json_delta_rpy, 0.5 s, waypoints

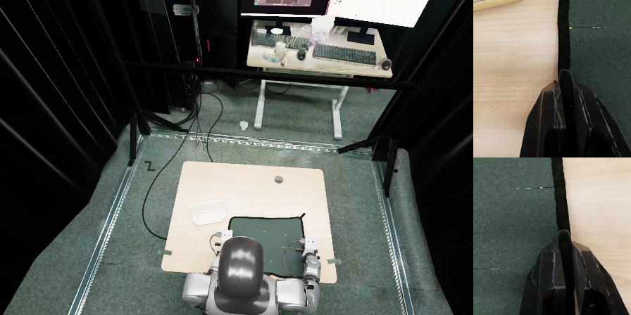R 266 -287 13, 69 -1 -73, -1 -100 1, 10. L 266 79 13, 69 1 -73, 1 -100 -1, 9. Camera -122 15 1295, 56 4 -83, 7 -100 1

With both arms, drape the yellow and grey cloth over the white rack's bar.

{"right": {"position": {"x": 5.5, "y": 7.9, "z": 53.5}, "rotation": {"roll": -1.8, "pitch": -4.7, "yaw": 0.6}, "grip": 0.00}, "left": {"position": {"x": 5.5, "y": 11.8, "z": 54.9}, "rotation": {"roll": -4.9, "pitch": -5.1, "yaw": -0.3}, "grip": 0.00}}
